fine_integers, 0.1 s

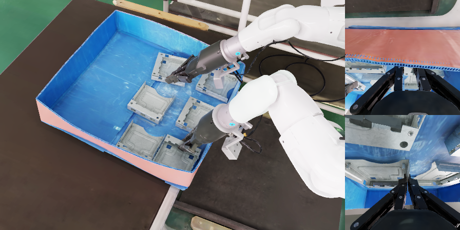R 788 -115 297, 72 17 -67, -21 98 2, 2. L 653 92 271, 48 -7 -88, 4 100 -6, 19. Camera 431 698 1239, 24 -57 -79, -92 -39 0
78838,-11476,29672,-2374,22996,1260,179,65310,9178,27135,329,26393,-903,1910

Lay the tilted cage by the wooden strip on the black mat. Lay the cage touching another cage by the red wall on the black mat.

78668,-11476,32346,-2353,23000,1298,0,64694,8336,29372,637,26248,-795,0
